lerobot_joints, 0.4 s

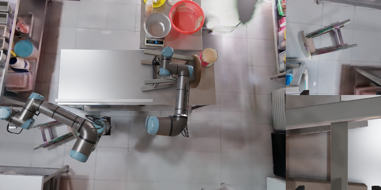R joints 83 -92 94 -91 -88 -7, 485 -215 1126, 0 4 -100, 0 100 4, 88. L joints 153 -96 87 -91 -85 64, 81 808 1217, -1 20 -98, 0 98 20, 88. Camera 3 -3 2736, 15 -4 -99, -1 -100 4
{"right_j1.pos": 82.8, "right_j2.pos": -92.4, "right_j3.pos": 93.9, "right_j4.pos": -91.0, "right_j5.pos": -87.6, "right_j6.pos": -7.3, "right_grip.pos": 100, "left_j1.pos": 153.1, "left_j2.pos": -95.6, "left_j3.pos": 87.1, "left_j4.pos": -91.4, "left_j5.pos": -84.7, "left_j6.pos": 63.6, "left_grip.pos": 100}

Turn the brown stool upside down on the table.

{"right_j1.pos": 83.4, "right_j2.pos": -92.8, "right_j3.pos": 94.2, "right_j4.pos": -91.1, "right_j5.pos": -87.5, "right_j6.pos": -6.7, "right_grip.pos": 100, "left_j1.pos": 153.1, "left_j2.pos": -95.6, "left_j3.pos": 87.1, "left_j4.pos": -91.4, "left_j5.pos": -84.7, "left_j6.pos": 63.6, "left_grip.pos": 100}
